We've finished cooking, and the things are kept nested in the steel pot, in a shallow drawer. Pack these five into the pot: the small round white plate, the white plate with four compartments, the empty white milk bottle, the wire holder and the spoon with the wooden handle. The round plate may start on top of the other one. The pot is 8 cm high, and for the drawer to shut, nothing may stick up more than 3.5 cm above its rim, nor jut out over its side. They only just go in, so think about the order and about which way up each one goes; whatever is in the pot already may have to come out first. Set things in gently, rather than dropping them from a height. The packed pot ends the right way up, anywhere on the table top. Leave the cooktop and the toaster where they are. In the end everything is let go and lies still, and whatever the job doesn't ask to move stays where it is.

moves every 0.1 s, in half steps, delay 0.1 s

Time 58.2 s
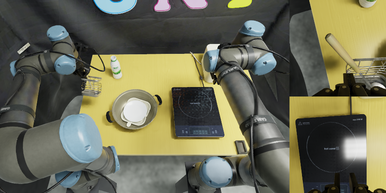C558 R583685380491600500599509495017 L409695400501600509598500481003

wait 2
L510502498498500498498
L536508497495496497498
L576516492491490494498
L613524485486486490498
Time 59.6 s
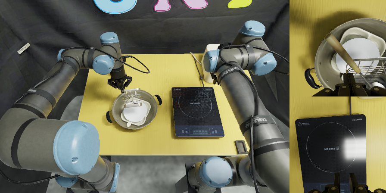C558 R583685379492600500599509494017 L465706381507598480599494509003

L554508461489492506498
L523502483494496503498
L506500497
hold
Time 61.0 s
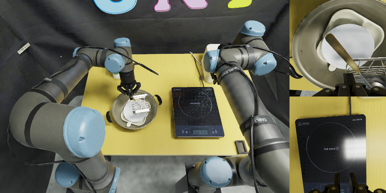C558 R583685379492600500599509494017 L474714376507593463599499515003

L498528509487502496498
L498526509487500498498
L497526507487500498498
L499526506487500498498
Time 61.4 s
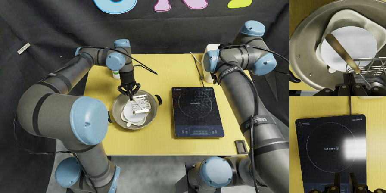C558 R583685379492600500599509494017 L473719378508590456599498515003

L499524506489500498498
L499522506490500500498
L497520507490500500498
L497518507491500498498
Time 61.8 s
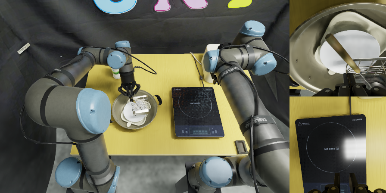C558 R583685379492600500599509494017 L473723379509586450599499515003

L499512504
L498512502496500499498
L500510502494500499498
L498512502492500500498
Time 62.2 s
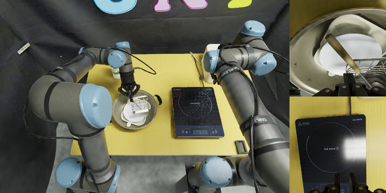C558 R583685379492600500599509494017 L473726379510584447599498515003

L498508502
L498508502
L498508502496500499498
L498510502
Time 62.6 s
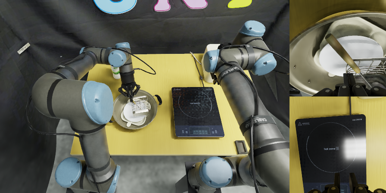C558 R583685379492600500599509494017 L473727380510582444599498515003

L500508502494500499498
L500508502
L500508502496500499498
L500508500496500499498
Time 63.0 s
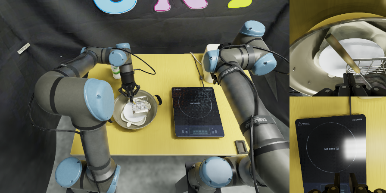C558 R583685379492600500599509494017 L473729380510581442599499515003

L498506500
L498506502
L498504502498500500498
L500504502
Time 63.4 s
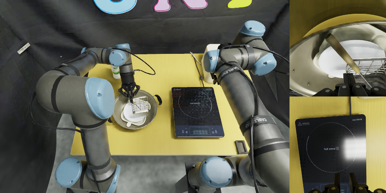C558 R583685379492600500599509494017 L473730380510579440599498515003

L500504500496500499498
L500504500
L500506502
L498504502498500500498
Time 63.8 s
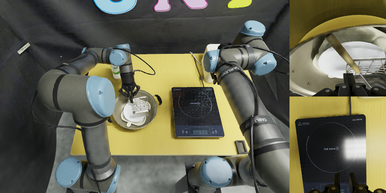C558 R583685379492600500599509494017 L473731380511578439599498515003

L498506502496500501498
L498506500
L498506500496500499498
hold
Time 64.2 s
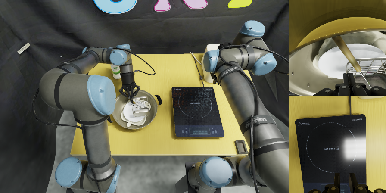C558 R583685379492600500599509494017 L473732381511577437599499515003

hold
hold
hold
L500500502500500500520
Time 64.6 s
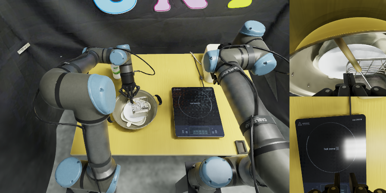C558 R583685379492600500599509494017 L473732381511576436599498515003

L500500502500500500520
L500500500500500500519
L500500498500500500507
hold
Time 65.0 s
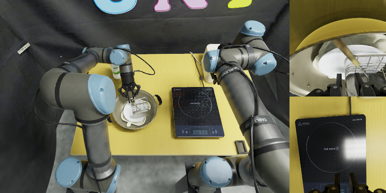C558 R583685379492600500599509494017 L473732381511576437599498515023

hold
hold
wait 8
L496458535513502502500
L487374592536502506500
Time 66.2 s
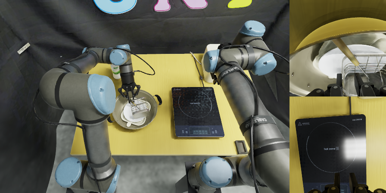C558 R583685379492600500599509494017 L473731381511577437599498515022

L482334611546500508500
L487386570529498505500
L495464519508500500500
hold
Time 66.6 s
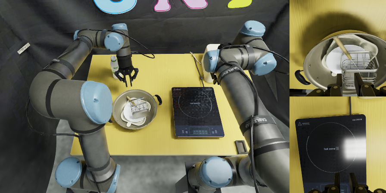C558 R583685379492600500599509494017 L470710396508588454599498515022

hold
hold
L498502502
L498508509504500501500
L495514517509502502500
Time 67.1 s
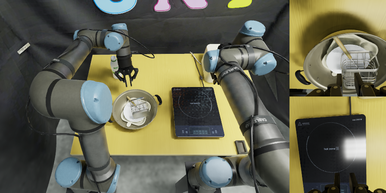C558 R583685379492600500599509494017 L470710396508588454599498514022

L493522526515502505500
L492524534520504507500
L490528543526504507500
L487530551530506507500
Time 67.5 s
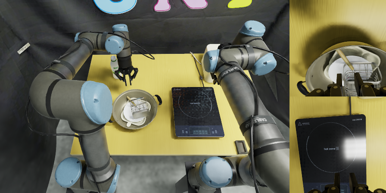C558 R583685379492600500599509494017 L469714401505593463599500513022

L486530556532506508500
L485526562536506509500
L486522566539506511500
L485516570543504510500
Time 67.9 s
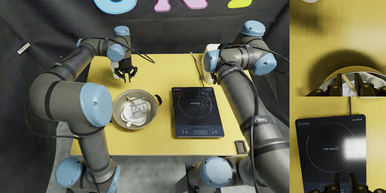C558 R583685379492600500599509494017 L466719412499599483600503509022

L485510570543504512500
L483500570547502512500
L482490568547500512500
L482480565549498511500
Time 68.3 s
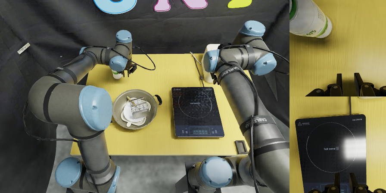C558 R583685379492600500599509494017 L463721425492599511599507509022

L482472558549498511500
L481464550549498509500
L480456544549496509500
L480448534548494507500
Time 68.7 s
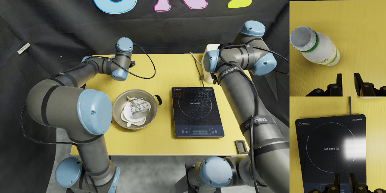C558 R583685379492600500599509494017 L460716436485590541599510513022

L480442524548492507500
L478438514546492506500
L479436508544492506500
L480436500542492504500
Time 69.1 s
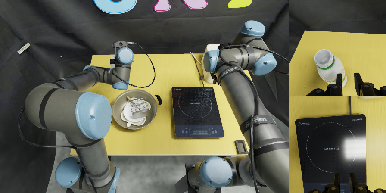C558 R583685379492600500599509494017 L456706441479574564597510520022

L480438492537492503500
L479442486535492502500
L480446481531492500500
L482452479528492499500
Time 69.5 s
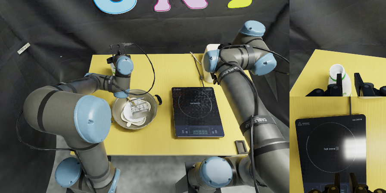C558 R583685379492600500599509494017 L452695439474556579596506527022

L484458481524492500500
L486468482520494500500
L491476485514496499500
L494488489506498499500
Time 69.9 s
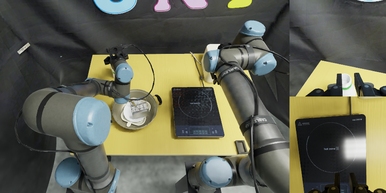C558 R583685379492600500599509494017 L449687436471544585595501532022

L499494494
hold
hold
hold
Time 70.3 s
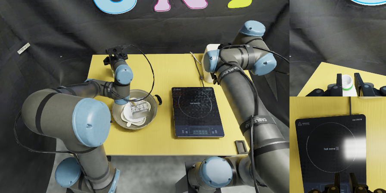C558 R583685379492600500599509494017 L449686435470543585595500533022

hold
L497510505500500500540
L496520511500500500540
L494524513500500500538
L495526515500500500526
